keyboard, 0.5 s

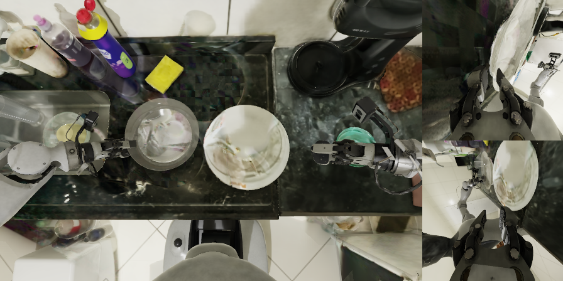R 243 535 66, -90 41 16, 40 91 -8, 29. L -268 668 100, 74 62 26, 58 -79 21, 13. Camera 857, -3 99 17, 100 3 0

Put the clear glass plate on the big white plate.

L> r8 w1 x13
